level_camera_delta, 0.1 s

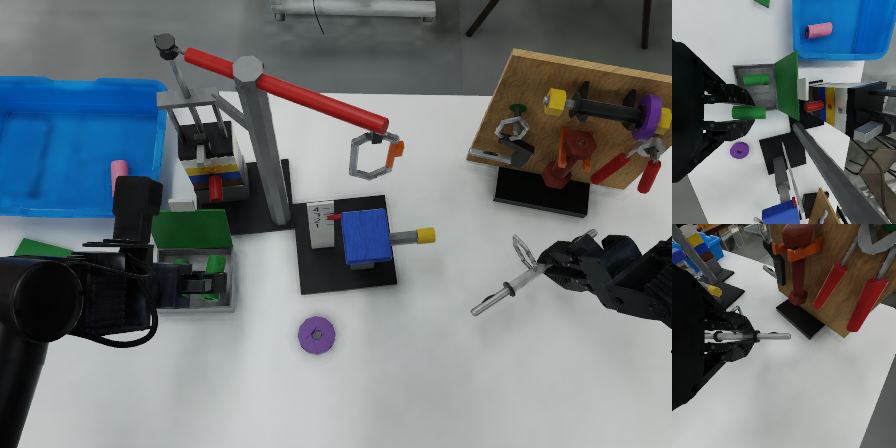R 315 924 267, -30 89 34, 51 45 -73, 15. L -179 911 237, 31 91 27, 95 -28 -13, 26. Camera 1012, 0 94 33, 100 0 0

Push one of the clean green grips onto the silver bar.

R465467475518464487485 L498458460499529481486
